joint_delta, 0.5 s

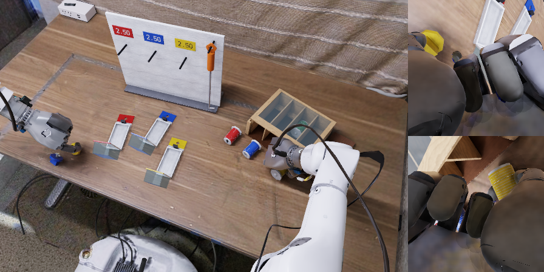R joints -10 -53 -45 -59 -124 48 -44, 593 -406 18, 24 -28 -93, -48 -87 14, 29, tips -14 -148 235, -11 -183 235, 4 -138 136, 28 -137 128, 37 -151 114. L joints -49 73 140 -108 101 -24 28, 444 239 67, 56 11 -82, 0 -99 -13, 43, tips -58 142 222, -55 192 223, -24 140 125, -1 144 121, 16 150 113. Camera 84 -330 901, 52 18 -84, 33 -94 0

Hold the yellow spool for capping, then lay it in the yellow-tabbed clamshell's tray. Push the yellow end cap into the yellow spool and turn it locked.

R500500500500500500500471 L505493515536705607673502t500501500i500499500l500500500
